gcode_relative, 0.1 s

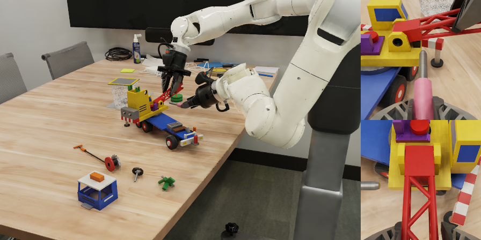R 557 -163 105, 11 47 -87, 97 -25 -2, 24. L 467 -92 87, 84 -22 -50, -26 -97 -1, 14. Camera 47 1043 529, 33 -86 -38, -93 -36 -1

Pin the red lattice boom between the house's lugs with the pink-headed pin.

T1 G91 G1 X-0.3 Y0.6 Z0.1 A0.0 B0.0 C0.0 S12.2
T2 G91 G1 X2.3 Y5.1 Z0.2 A0.0 B0.0 C0.0 S0.4
